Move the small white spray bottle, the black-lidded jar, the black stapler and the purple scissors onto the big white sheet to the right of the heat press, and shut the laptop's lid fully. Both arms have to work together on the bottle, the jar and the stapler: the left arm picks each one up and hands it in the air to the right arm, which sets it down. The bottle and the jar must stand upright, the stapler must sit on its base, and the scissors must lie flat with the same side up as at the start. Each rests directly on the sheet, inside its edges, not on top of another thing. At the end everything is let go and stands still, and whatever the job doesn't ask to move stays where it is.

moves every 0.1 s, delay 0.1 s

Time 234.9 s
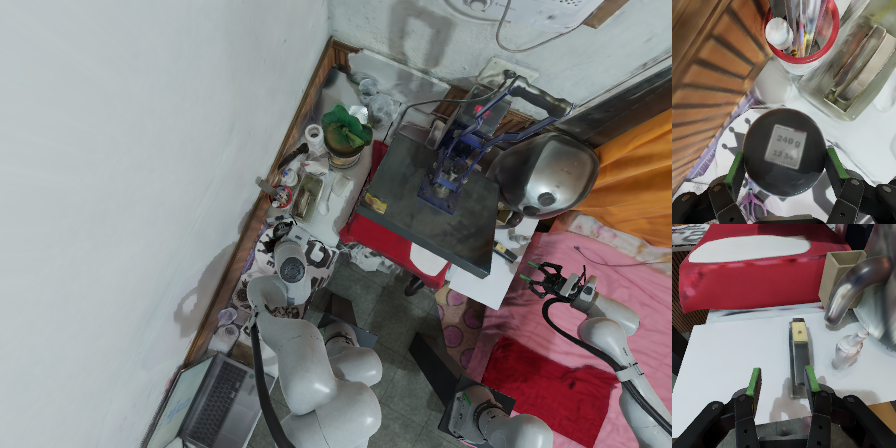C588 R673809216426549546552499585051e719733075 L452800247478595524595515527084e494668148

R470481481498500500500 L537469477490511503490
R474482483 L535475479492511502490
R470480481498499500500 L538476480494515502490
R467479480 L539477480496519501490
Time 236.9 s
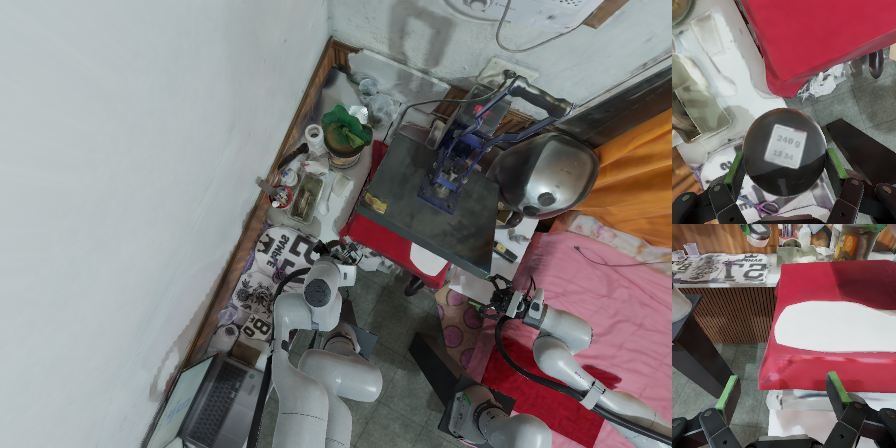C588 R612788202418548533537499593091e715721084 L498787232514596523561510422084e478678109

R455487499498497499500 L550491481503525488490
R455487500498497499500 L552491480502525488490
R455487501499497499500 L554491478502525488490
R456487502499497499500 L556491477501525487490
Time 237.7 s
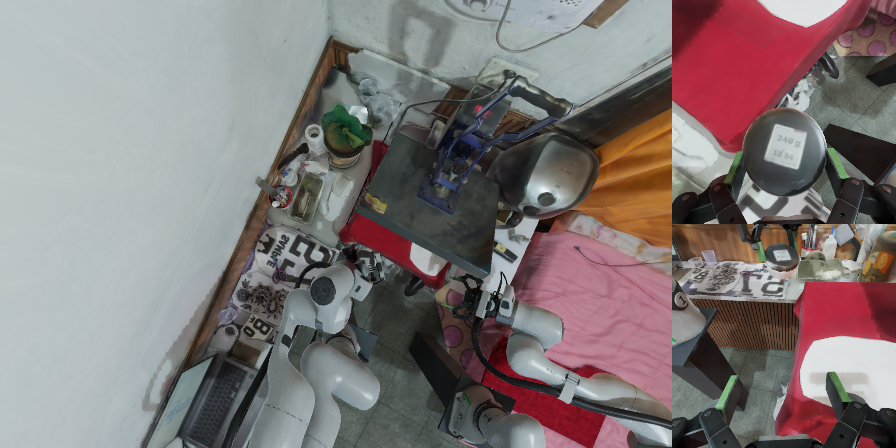C588 R588784201416547526529499596091e710718102 L522785223536592512522504402084e462685110

R472488507499498500500 L546492479500516489490
R470488508 L548492477499517489490e463519514
R471488507499499500500 L546492477499516489490e464519515
R471488508499498499500 L549491475499516488490
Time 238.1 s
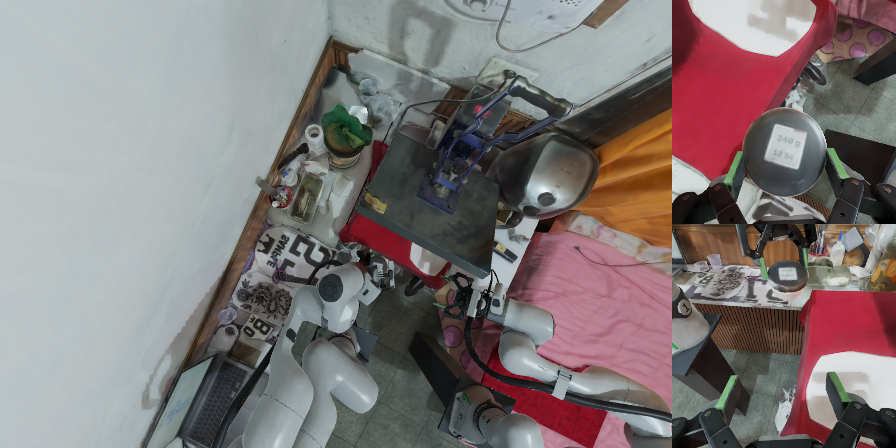C588 R579783202415547523526499597091e707717109 L533785219543590504506502400084e456686115

R472489508 L549491476498516488490
R475489508499499499500 L546491477498515489490
R480490507e489496517 L538491481499512490490
R484491506499500500500e491498513 L533491485499509491490
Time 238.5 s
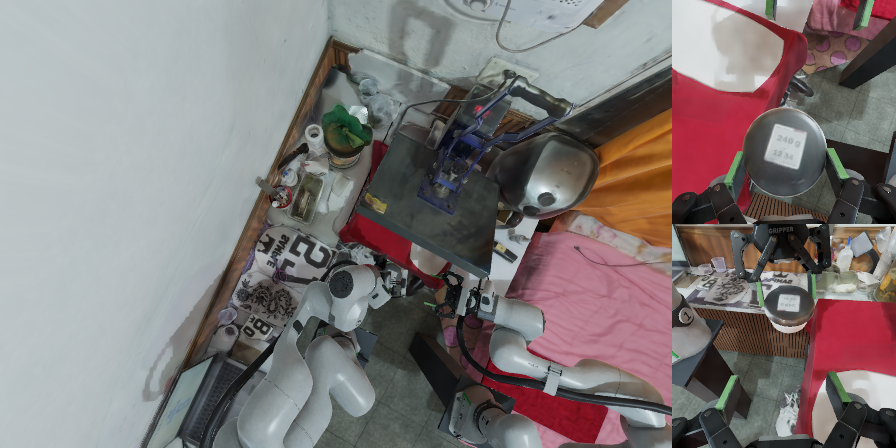C588 R571781203414547521523500597091e704716115 L545785212549587495490500400084e451688122

R487492506 L528490488499507492490
R490493506 L525491490499506492490
R492494506499500500500 L522491491499505493490
R493494506 L519492492499504493490
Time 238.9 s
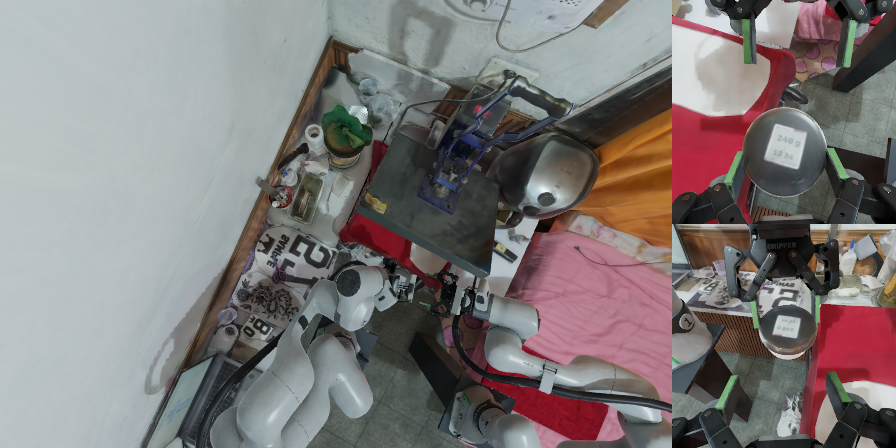C588 R568780203414547520523500597091e702716118 L551784210552585491484500401084e449688127

R493495506 L518492493499504494490
R493495505 L517492494499503494490
R493496504 L517493494499503494490
R494496505499500499500 L516493494499503494490
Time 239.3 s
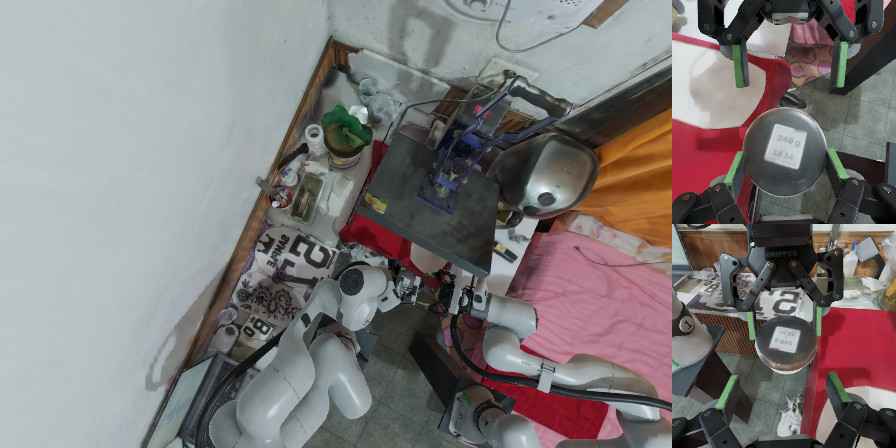C588 R566780204414546520522500598091e701716120 L554784208553584489480500402084e448688130

R496496505 L513494495499503495490
R497496505 L511494496499502495490
R498497505 L509494498499501496490
R499497504 L507494498499500496490
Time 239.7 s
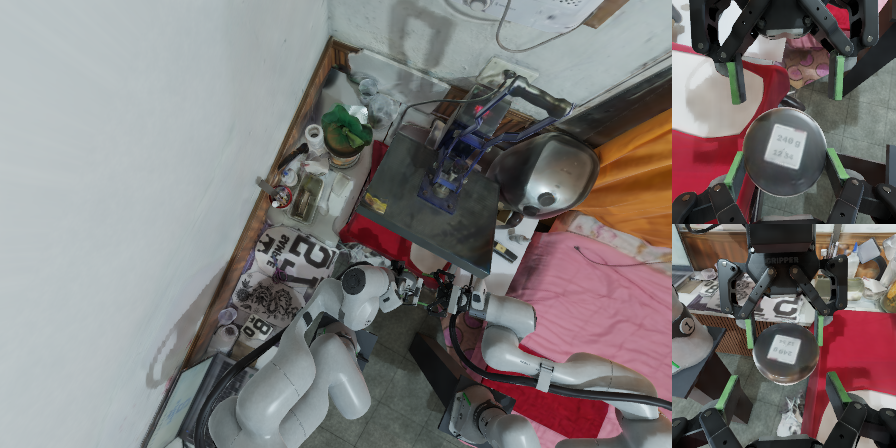C588 R565779204413546519522500598091e701716120 L556783207554583488478500402084e447688132

R499497504 L507495498499500496490
R500498504 L507495498499500496490
R499498503 L506495498499500497490
R499498502 L505495498
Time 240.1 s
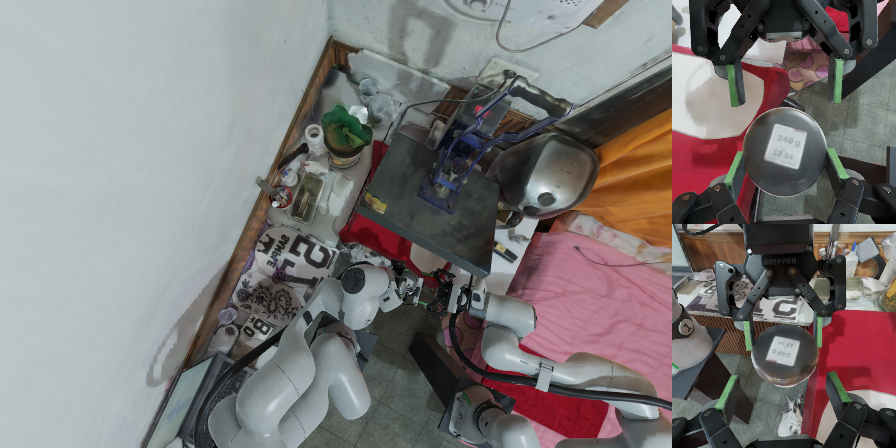C588 R565779205414547520523501597091e700715121 L557783207555582487478500402084e447689132

L503495498
L502496498
L500498498
L500500498
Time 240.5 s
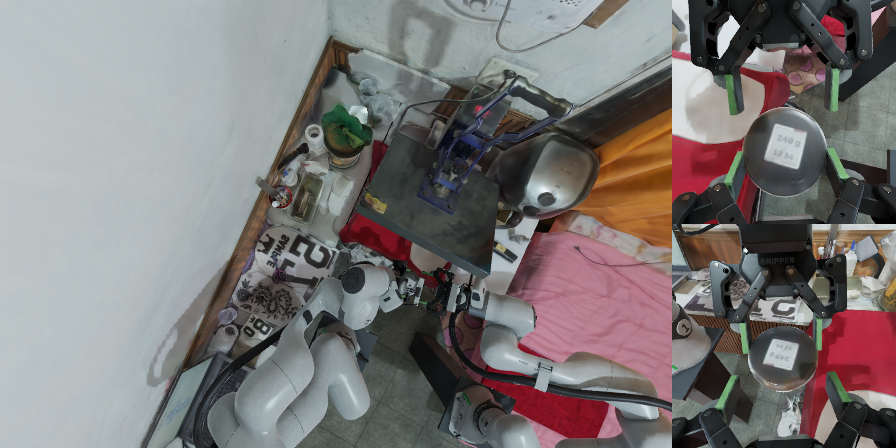C588 R565779205414548520523500597091e700715121 L558782207557581487478500402084e446689133

L499501498
L499502497
L499502497
L499502497
L499502498
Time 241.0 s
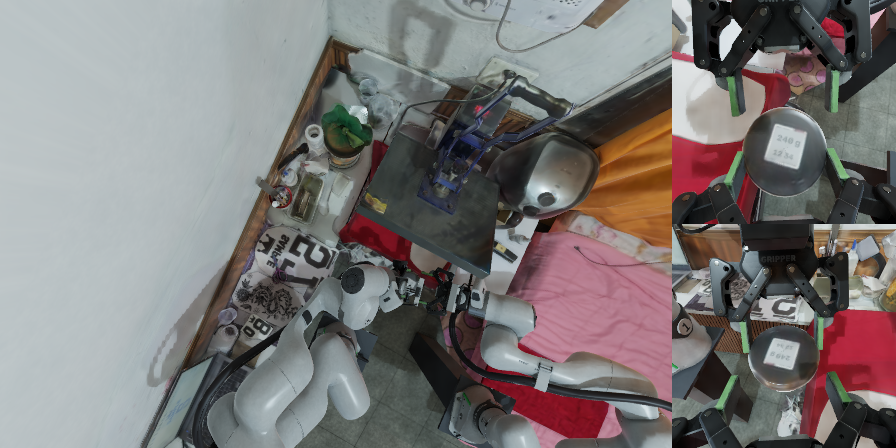C588 R565779205414548519522500597091e700715121 L558782207557581487478500402084e445690133

hold
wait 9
R493505500
R486510501
R480515502
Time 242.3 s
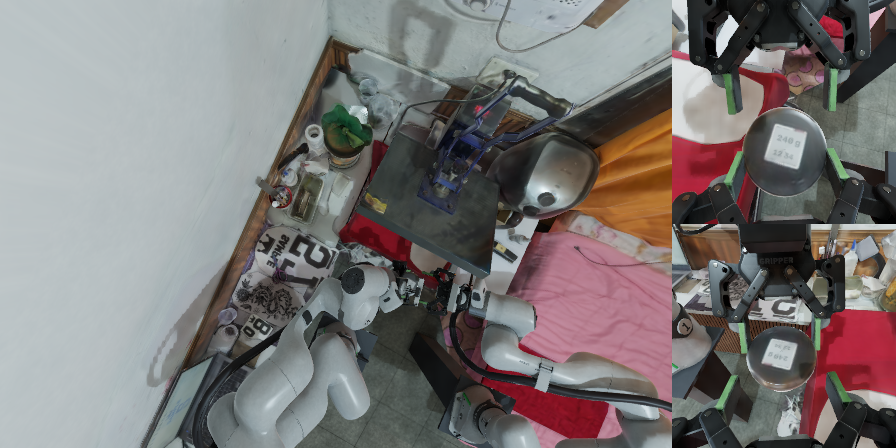C588 R564779205414548519522500598091e699715122 L558782207557581487479499402084e445690133

R476518504
R477517507
R479515509
R485511509
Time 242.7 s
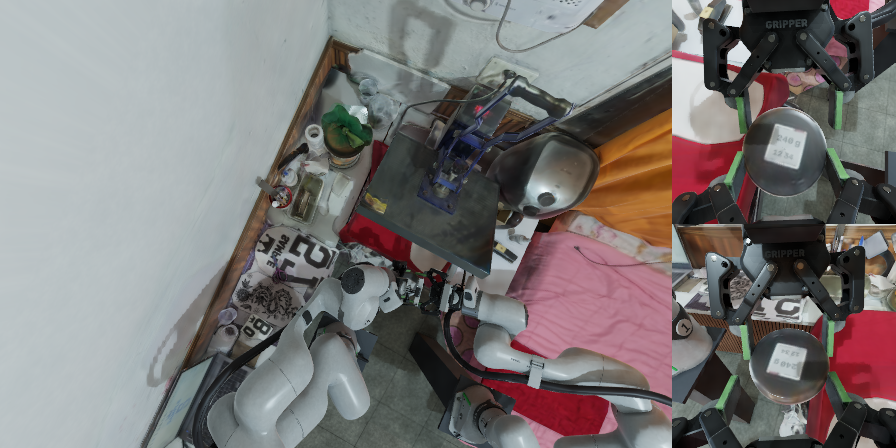C588 R559783205414548518521501598091e696716126 L558782207557581487479499402084e445690133

R488509507
R491507506
R493505505
R494505505
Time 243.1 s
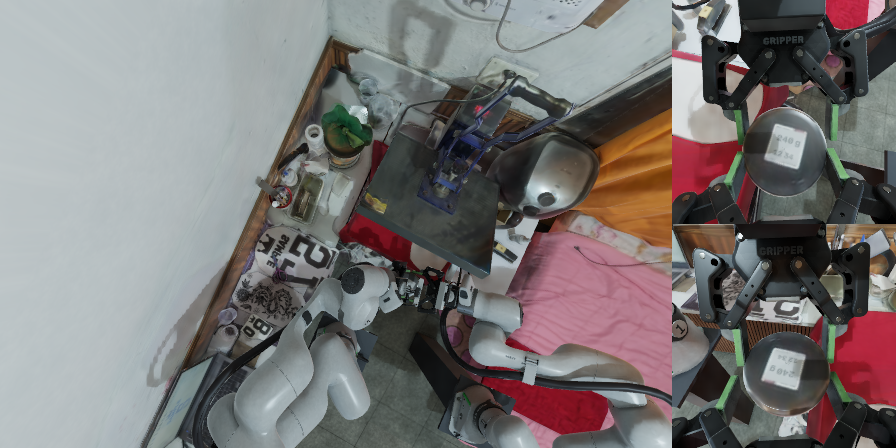C588 R557784205414548518521501598091e695716128 L558782207557581487478499402084e445690132

R494505504
R494505505
R494505504
R495504504500501501460
R496502503500500501460
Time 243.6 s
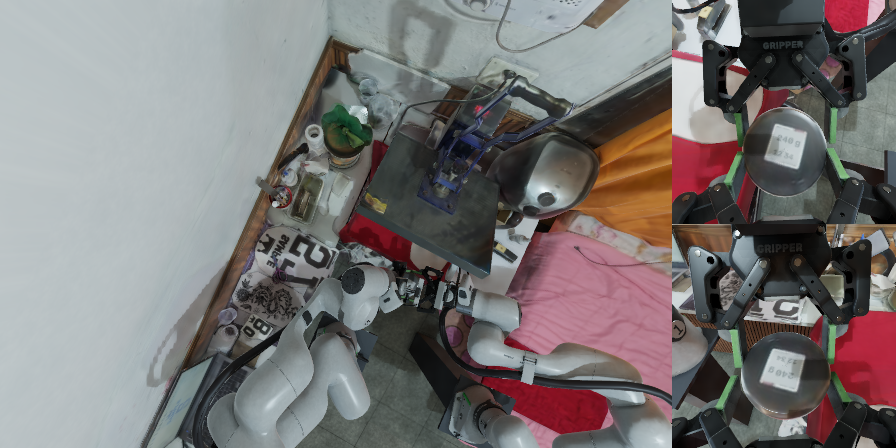C588 R557785206414548519522501598090e694716129 L558782207557581487478499402084e445690132

R498501502500500501460
R498500499500499501460
R498500499500499501460 L502499500
R498500499500499501460 L502499500
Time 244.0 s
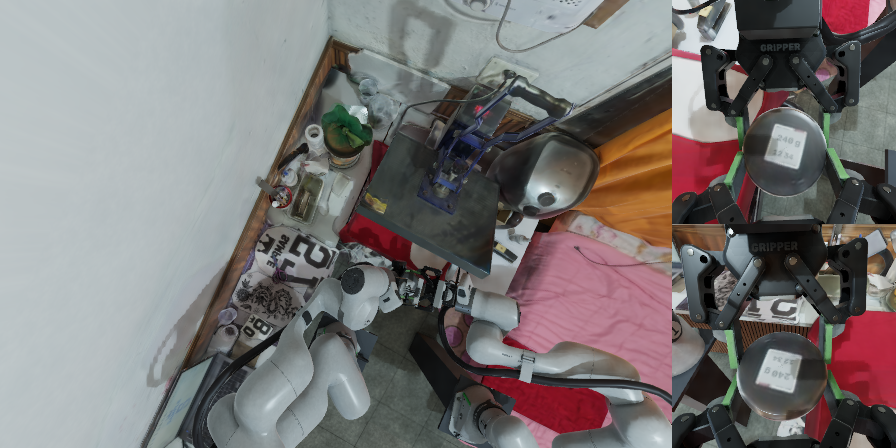C588 R557785207415548520523500597084e694716130 L557782207556582487478500402084e445690132

R498500499 L502499500
R498500499 L502499500
R498500499 L502499500
R498500499 L502499500
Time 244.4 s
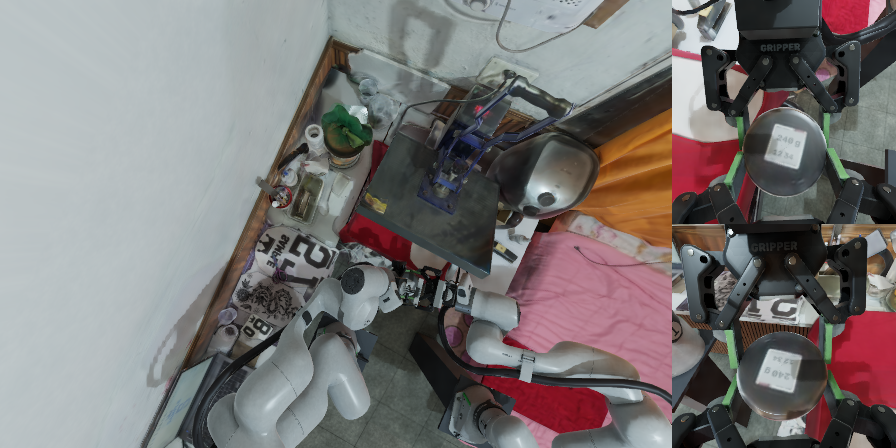C588 R557785207414548520523501597084e694717130 L557782207556582487478500402084e445690132

R498500499 L502499500500500499514
R498500499 L502499500500500499507
R498500499 L502499500500500499507
L502499500
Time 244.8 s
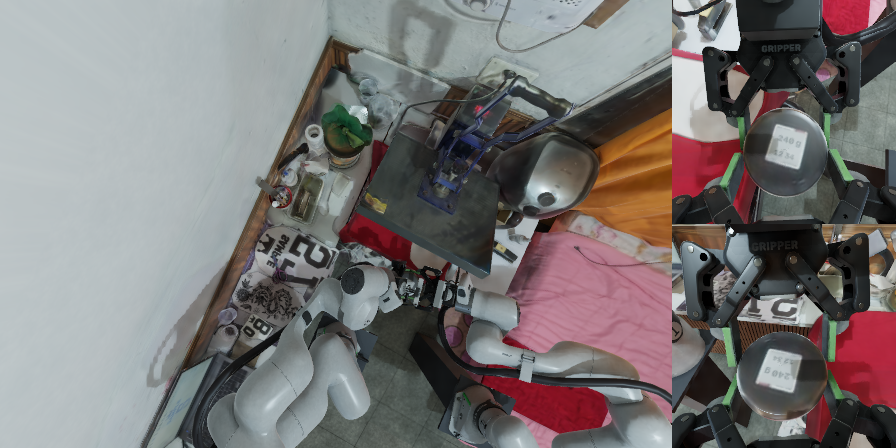C588 R556786206414548519522501597084e694717130 L557782207557582488479500402091e445690132

R500497501
R502496500
R502497500
R503497500
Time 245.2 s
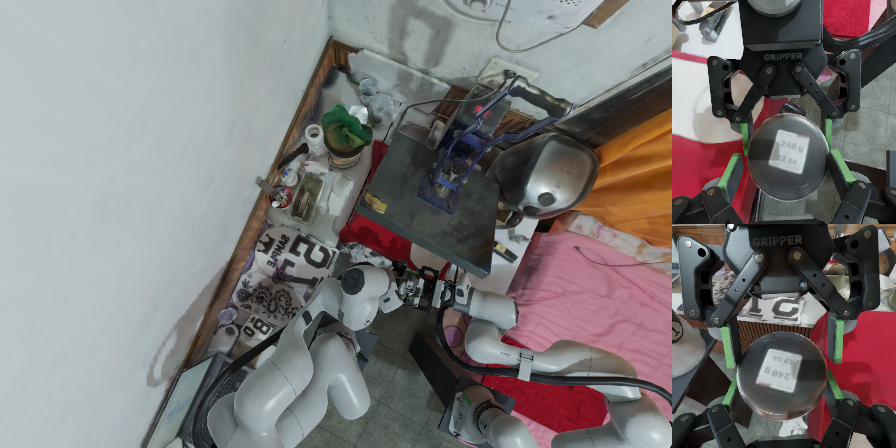C588 R555786207414548519522501598084e693718131 L558782207557581488478500402091e445690132

R503497500
R503497500
R502497500
R502497499 L490490503500498501500
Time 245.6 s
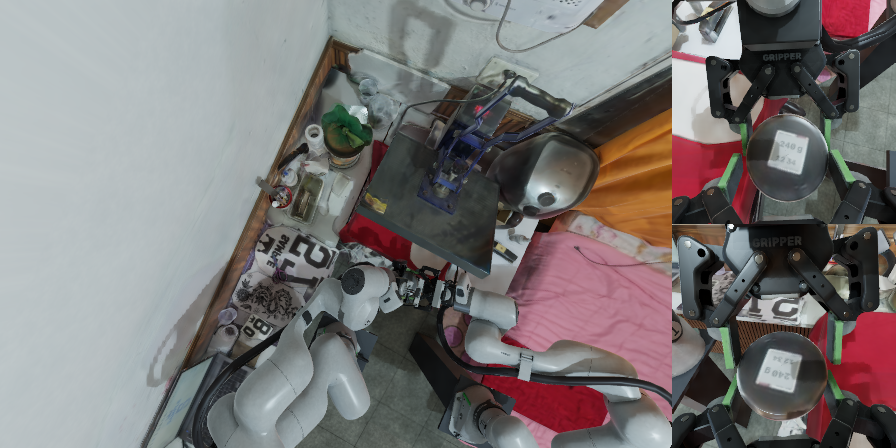C588 R556786207414547519522500598084e693718131 L558782207557581488478500402091e445690132

R502498499 L480480506500496502500
R501499499 L476476507500495502500
R506500496 L467472511501491505500
R510501494 L461473513501487507500
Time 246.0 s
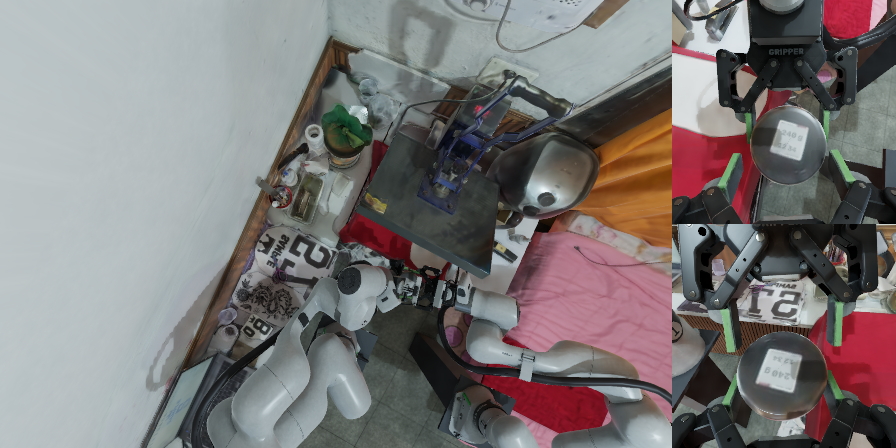C588 R556785207414547519522500598084e694717129 L554776209557581490483500401091e445692126

R514501492 L459475514502486509500
R520501489 L456478516501483511500
R525501486 L454480517501481513500
R521501486 L462486514500485512500
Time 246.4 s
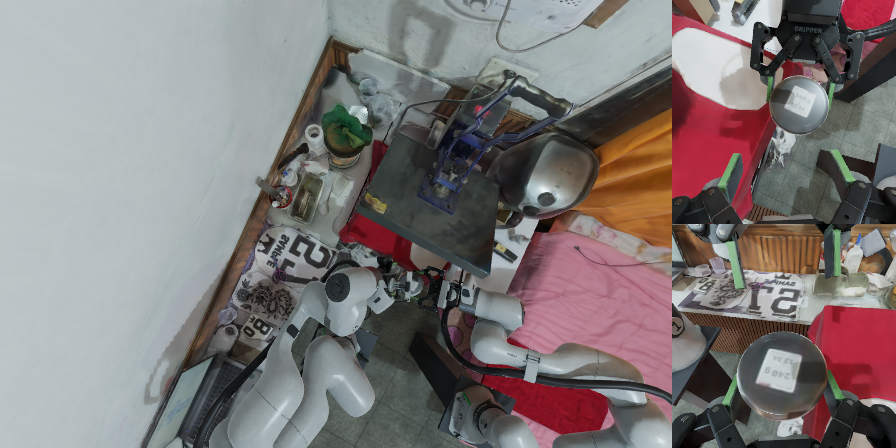C588 R562785206414548519522501598084e697718126 L543769214553585499500500400091e447694115

R525501485500501501490 L461488515500483513500
R527502484 L459488517499481514500
R519502486 L467492512499485512500
R522502485 L463492514498484512500
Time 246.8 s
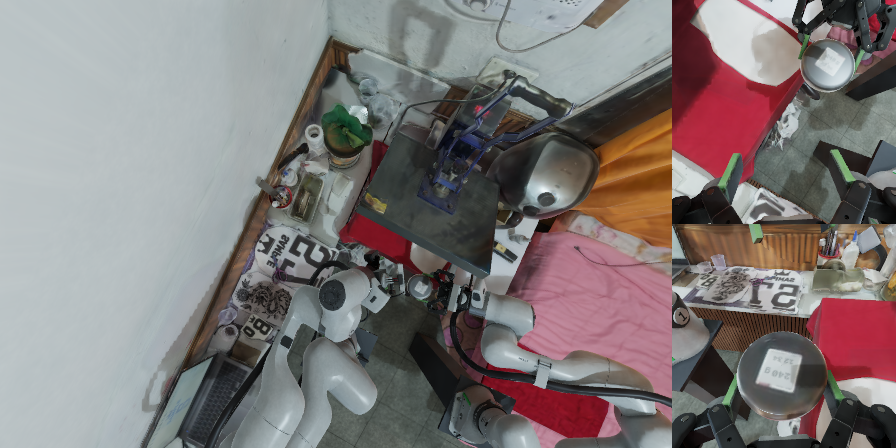C588 R570785203414547520523500597084e703718119 L534764219545589508517500401091e451694108

R525502485499501500490 L460492516496482513500
R530503484 L454491518495478515500
R534504484499502500490 L449491520494477517500
R535505484500503500490 L446492519493476518500
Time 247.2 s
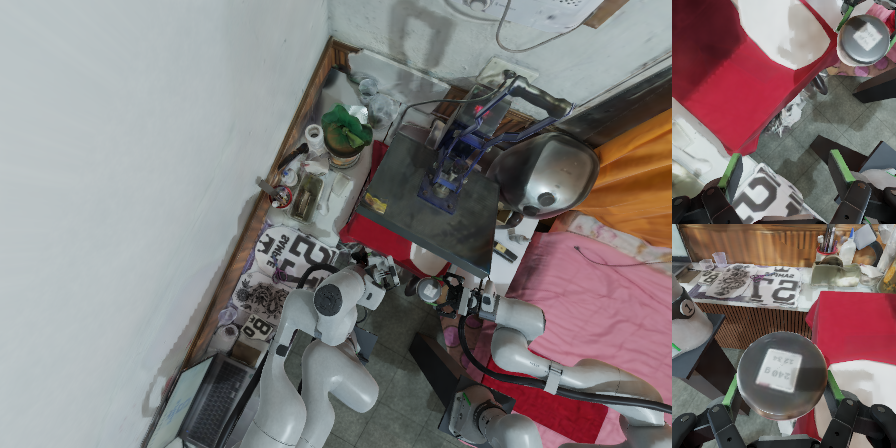C588 R578786201415548521524500597084e708719110 L524760223537592514537499407091e457693103

R533505484500503501490 L444493518492477517500
R522505486 L456497514493483514500
R520505488499502501490 L455497510492484513500
R519505489499503501490 L452497506492483513500
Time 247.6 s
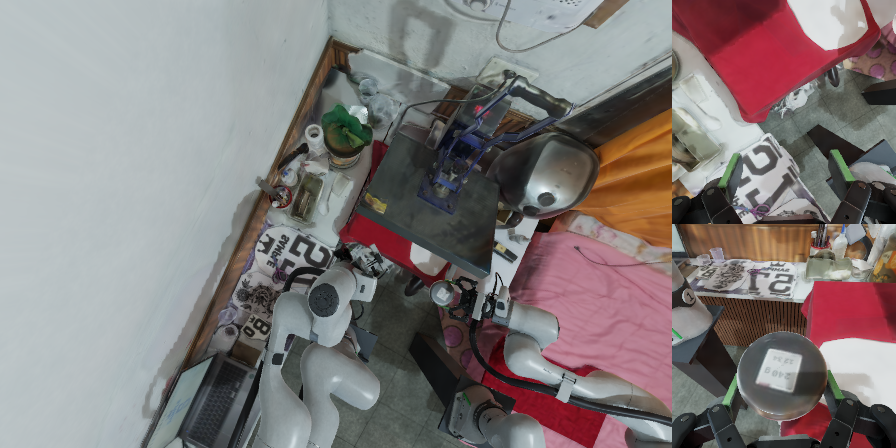C588 R588787198415547523526500596084e712720100 L512757227525595516555499416091e464689101

R518505490499503501490 L453497504492484513500
R519506490498503500490 L450496500493485512500
R520507490498503500490 L448496497492485512500
R520507491498503500490 L445495494492485511500
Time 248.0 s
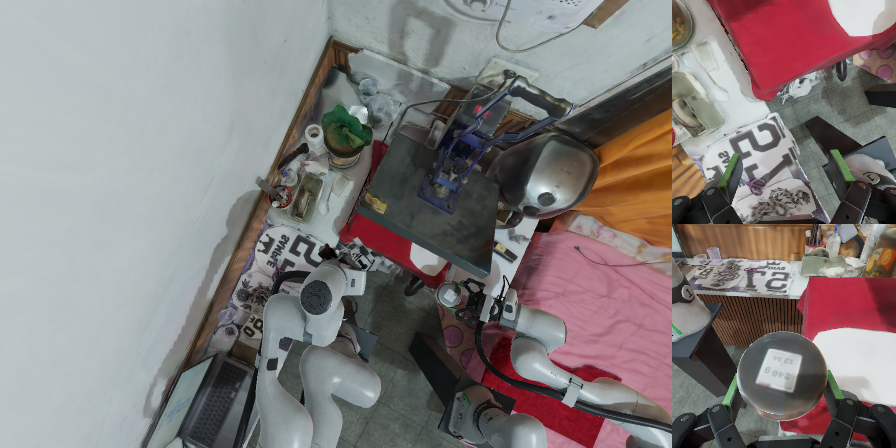C588 R595787197416547526529500596083e714721094 L500755227517598514567499426091e469687100

R515506492 L456496496493489510500
R514506492499503501490 L456497493494490509500
R515507493499503501490 L454498490493490509500
R517508493498504501490 L449497486493489509500
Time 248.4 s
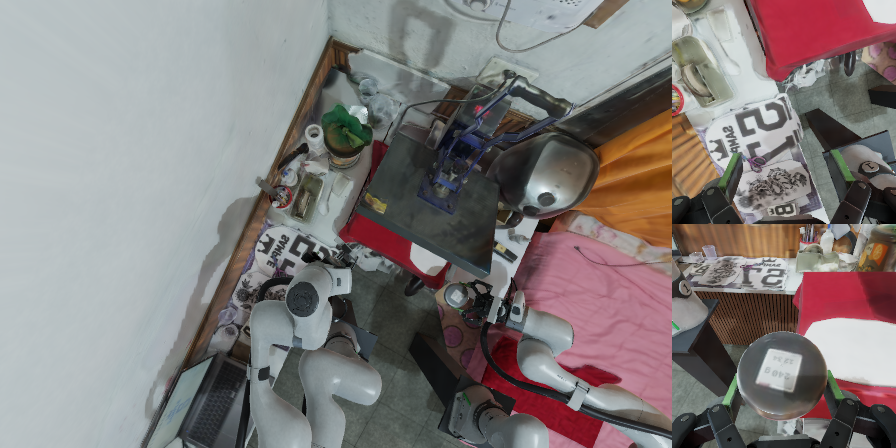C588 R600788197416547528532499595083e715721088 L489753225511599512575500434091e472687097

R515508493498503500490 L456498488494491508500
R516510493498504500490 L456497485494492507500
R516511493498504500490 L455498482494493506500
R518512494498505501490e504507482 L451497478495493506500
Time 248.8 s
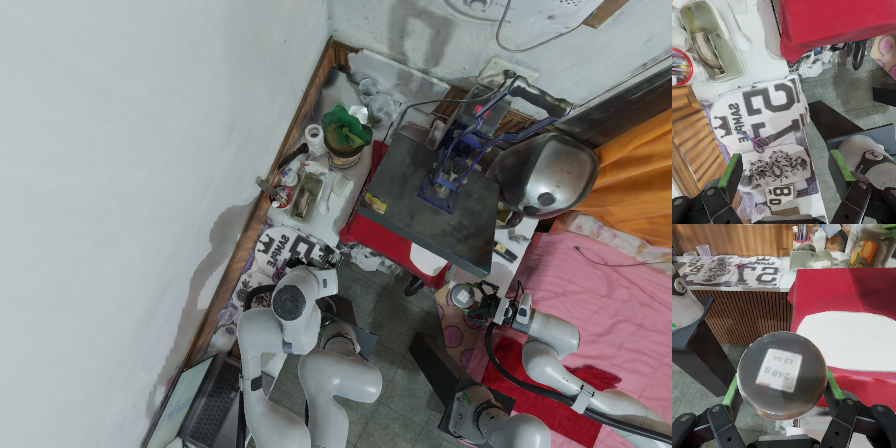C588 R606788197418547531535499594083e715721083 L477752222506599509581501441091e476687095

R515512494498504501490e503508485 L459497481496495505500
R515513495498505501490 L459496478497496505500
R516513496497506501490 L458496474497498505500
R517513497497506501490 L455496470497498505500
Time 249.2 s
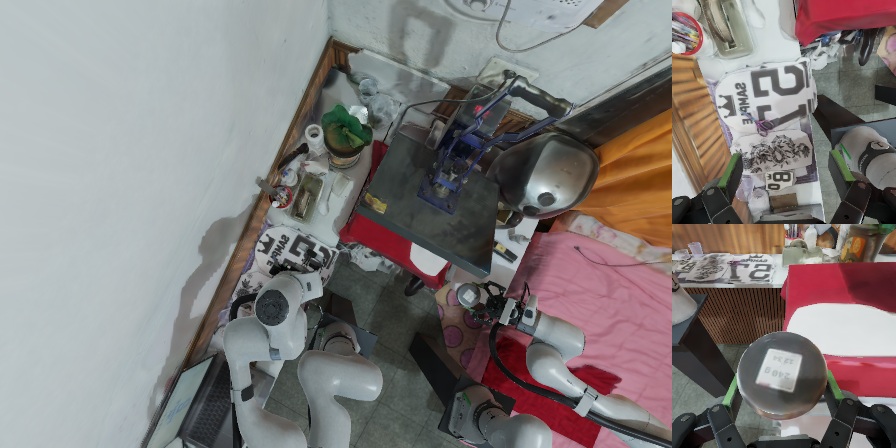C588 R612789197419547535539498592083e716722079 L466751217503600508585501447091e478689093

R514512496498506501490 L462496474497499504500
R515513498498506501490 L462496473498499504500
R516514499498507501490 L460496471498499504500
R517515501498508501490 L457496468497499505500
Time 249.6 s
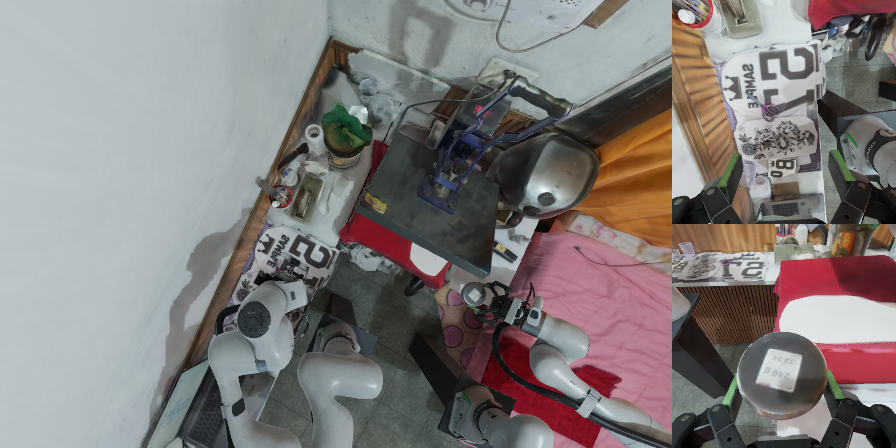C588 R617791197421547538543499590083e716723076 L455751210501600507587502451091e481691089

R514513500499507501490 L464497472497500504500
R514514501499508501490 L464497471498500504500
R515514503499508501490 L462497469498500505500
R516515504499509501490 L458497466498499505500
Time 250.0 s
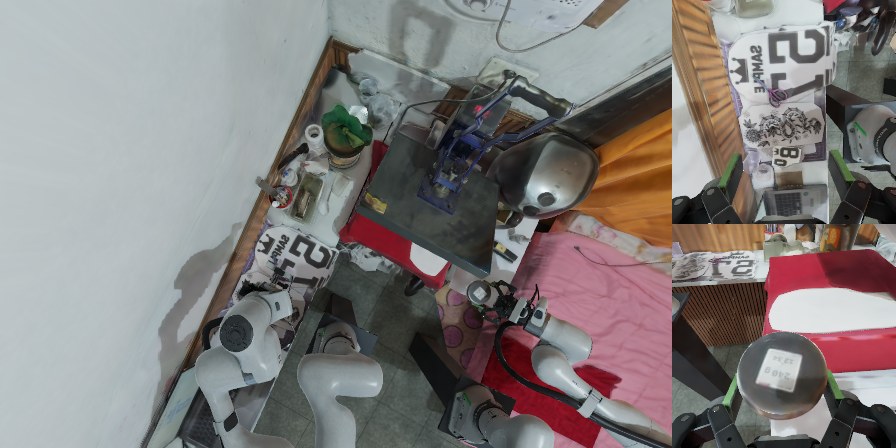C588 R622793199423547543548499587083e716723074 L445750203499600507588504453091e483694085

R513513502499508501490 L465497470498500505500
R514514503499508501490 L466498469498500505500
R514514504499509501490 L465498467498500506500
R516516505499509500490 L461499463498500506500
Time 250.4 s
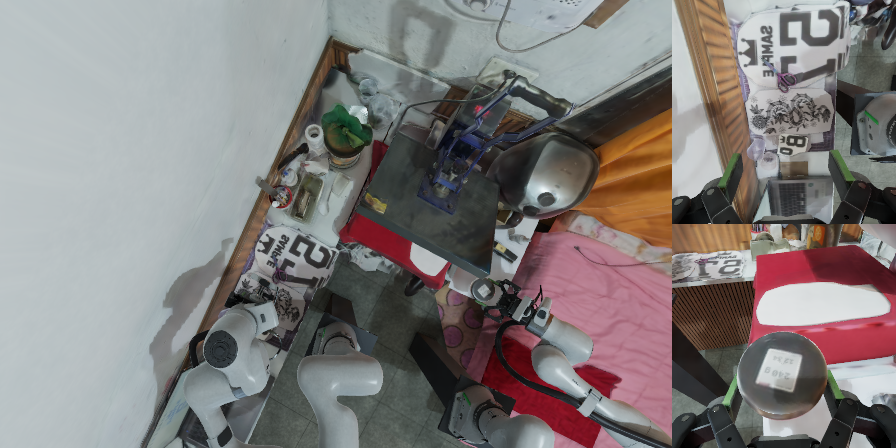C588 R627795201426547548554499584083e716724073 L436750196496600507589507456091e486696082

R513515504499508500490 L468498468498500505500
R513516504499508500490 L468498466499501505500
R515517505499508500490 L467499464499501506500
R517519507498509500490 L464500460499501507500
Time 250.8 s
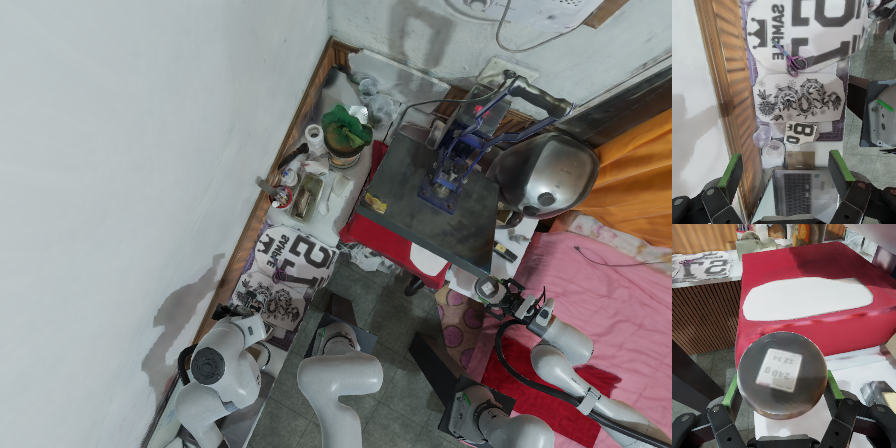C588 R631797203429546553560499580083e716724073 L426751188493599508590510457091e489699079

R513517506498508500490 L470499466499501506500
R514518507499508500490 L471499465499501506500
R514520509499508500490e503508510 L469500464499501507500
R516522510499508500490 L466501460499501508500
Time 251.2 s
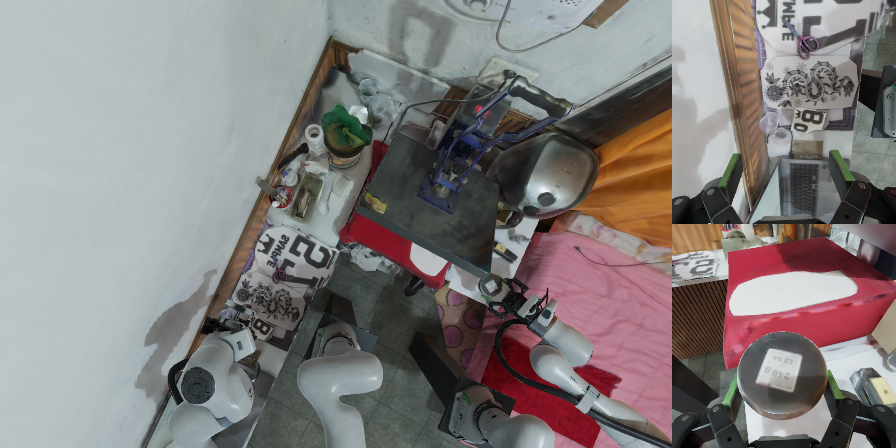C588 R636799204433546558565499576083e716725073 L417751179488599509590514459091e493703076

R512520510498507500490 L472500467500501507500
R512520511498508501490 L473501466501501508500
R512521512498508501490 L472501464501502509500
R514524512498508501490 L469503460501502510500
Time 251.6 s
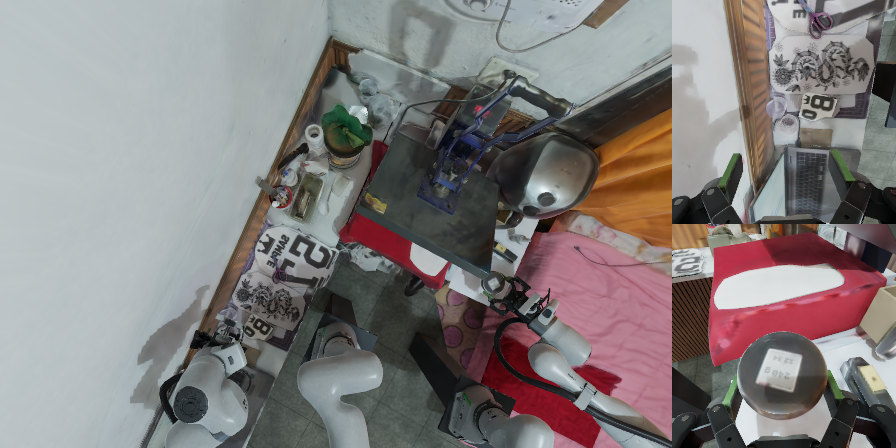C588 R640803207436546562569499572083e717727074 L409752169483598510590520461091e497707073

R512521510498507501490 L476503466501502509500
R512522510498507500490 L478504465501502509500
R512523510499507500490 L478506464501503510500
R514525510499507500490 L475507460502503511500e523532487
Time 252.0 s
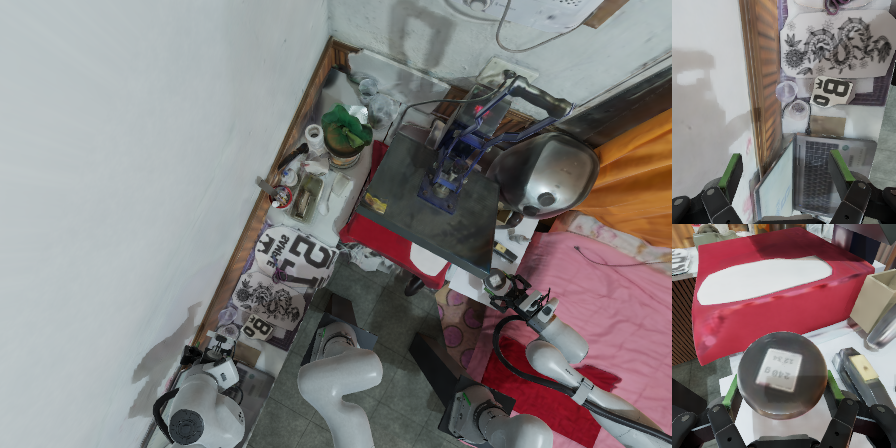C588 R643807209439546565573500568083e718730076 L401754159477596513589526462091e501713070

R511523509499506499490 L481506467501503510500
R511524509499506499490 L481506466502503509500
R511525509499505499490 L480506465501503510500
R512528509499505499490 L476508461501503511500
